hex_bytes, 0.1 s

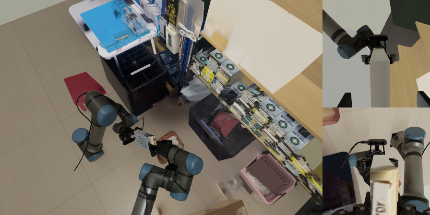R -46 962 258, -61 66 44, -77 -34 -54, 32. L -160 1097 345, 59 -68 -43, 77 33 54, 88. Camera 1462, 0 90 45, 100 0 0

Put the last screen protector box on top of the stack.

7FA8047F0800800800FFF800800800800800800000
